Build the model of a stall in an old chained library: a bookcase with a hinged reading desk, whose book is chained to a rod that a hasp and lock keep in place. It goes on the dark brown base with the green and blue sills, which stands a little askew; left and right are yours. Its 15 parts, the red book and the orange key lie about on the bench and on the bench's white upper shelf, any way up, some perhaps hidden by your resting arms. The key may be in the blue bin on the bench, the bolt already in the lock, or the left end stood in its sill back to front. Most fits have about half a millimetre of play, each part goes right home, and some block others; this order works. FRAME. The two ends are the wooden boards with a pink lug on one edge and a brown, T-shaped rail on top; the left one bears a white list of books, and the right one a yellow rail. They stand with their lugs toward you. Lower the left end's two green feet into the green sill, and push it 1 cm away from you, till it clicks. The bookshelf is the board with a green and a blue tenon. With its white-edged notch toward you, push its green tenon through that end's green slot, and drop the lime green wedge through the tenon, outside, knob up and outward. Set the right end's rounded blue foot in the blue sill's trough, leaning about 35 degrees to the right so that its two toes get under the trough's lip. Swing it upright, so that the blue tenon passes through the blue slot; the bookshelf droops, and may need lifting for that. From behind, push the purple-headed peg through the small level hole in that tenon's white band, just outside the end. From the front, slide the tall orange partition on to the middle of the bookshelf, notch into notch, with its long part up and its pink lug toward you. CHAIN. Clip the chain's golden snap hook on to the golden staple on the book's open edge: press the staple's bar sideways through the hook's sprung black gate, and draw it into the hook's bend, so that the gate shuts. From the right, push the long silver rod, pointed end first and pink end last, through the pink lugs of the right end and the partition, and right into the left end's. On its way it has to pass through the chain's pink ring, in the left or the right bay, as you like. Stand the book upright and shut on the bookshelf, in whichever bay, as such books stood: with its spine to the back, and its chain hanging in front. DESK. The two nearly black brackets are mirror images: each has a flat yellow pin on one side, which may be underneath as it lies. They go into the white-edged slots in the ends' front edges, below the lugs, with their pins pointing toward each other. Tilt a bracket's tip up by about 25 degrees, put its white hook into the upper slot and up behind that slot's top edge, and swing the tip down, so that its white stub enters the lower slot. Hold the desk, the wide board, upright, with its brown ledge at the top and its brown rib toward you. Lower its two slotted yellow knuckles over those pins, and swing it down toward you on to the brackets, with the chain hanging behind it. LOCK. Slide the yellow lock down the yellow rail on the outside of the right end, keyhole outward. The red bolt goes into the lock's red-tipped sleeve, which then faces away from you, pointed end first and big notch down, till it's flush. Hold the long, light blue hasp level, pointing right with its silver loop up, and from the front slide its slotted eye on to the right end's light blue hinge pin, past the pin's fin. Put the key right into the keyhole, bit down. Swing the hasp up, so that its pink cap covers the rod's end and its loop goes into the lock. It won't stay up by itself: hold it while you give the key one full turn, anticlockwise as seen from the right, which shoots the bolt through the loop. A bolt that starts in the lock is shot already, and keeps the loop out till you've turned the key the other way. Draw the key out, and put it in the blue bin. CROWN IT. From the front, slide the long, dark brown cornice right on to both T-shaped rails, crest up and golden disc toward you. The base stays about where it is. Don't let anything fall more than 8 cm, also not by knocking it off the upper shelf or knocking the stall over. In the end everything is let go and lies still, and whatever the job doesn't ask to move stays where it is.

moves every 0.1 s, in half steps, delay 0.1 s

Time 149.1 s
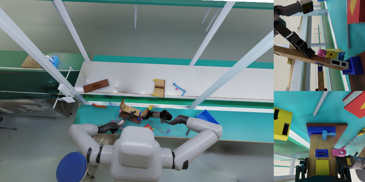C561 R517772340436573525463499407064e616684285 L498775348579501562499600500012e390720292

R494496503
R496498502
R496498502
R496498500
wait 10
R492498503497500494490
R488498505495500488490 L498500500502502498490
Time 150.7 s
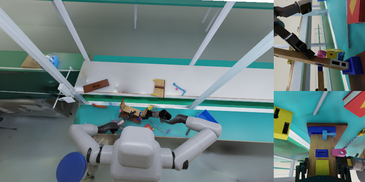C561 R516772341438575525463500407064e615683287 L498776348579501562499600500012e390720292

R486498505495498486490
R490498503495500490490
R492500503497500490490
R492500503497500490490
R492500503497500492490
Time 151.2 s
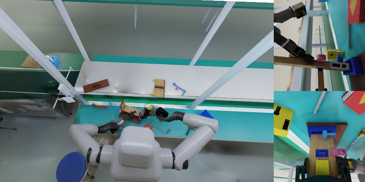C561 R514771342446581522463500407064e611681293 L498775348579499561500600501012e390720292

R492500503497500492490
R492500503497500492490
R492500501497500492490
R494500501
R494502501498498496490
